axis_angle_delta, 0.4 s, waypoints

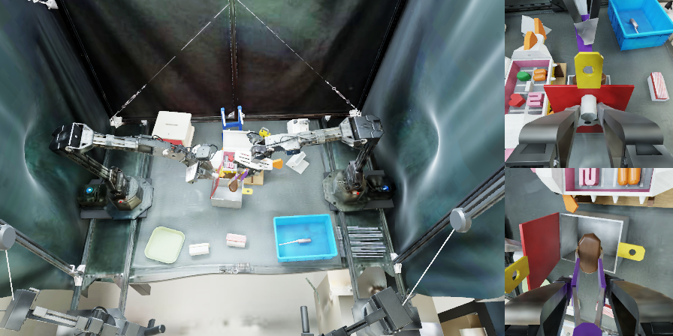R -7 -18 197, 4 43 -90, -6 -90 -43, 28. L 3 94 183, -9 -72 -69, -99 13 0, 18. Camera -690 -14 1340, 53 -3 -85, -4 -100 1

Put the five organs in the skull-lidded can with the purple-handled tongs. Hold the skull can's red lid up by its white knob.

right position: -0.4 2.3 -4.9; rotation: 0.20 0.17 -0.96 5.4; gripper: 1.4
left position: 0.0 0.0 0.0; gripper: 1.4
